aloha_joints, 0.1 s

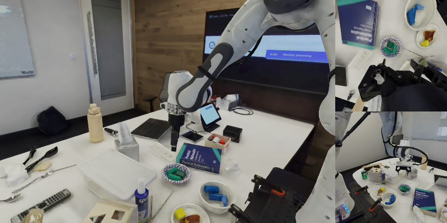R joints -31 32 25 -123 -26 150 -22, 561 -37 199, 0 1 -100, -58 82 1, 87. Camera 80 551 645, 63 -70 -34, -73 -68 3
[-0.533, 0.563, 0.429, -2.144, -0.460, 2.620, -0.388, 0.99]

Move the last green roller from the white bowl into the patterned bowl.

done
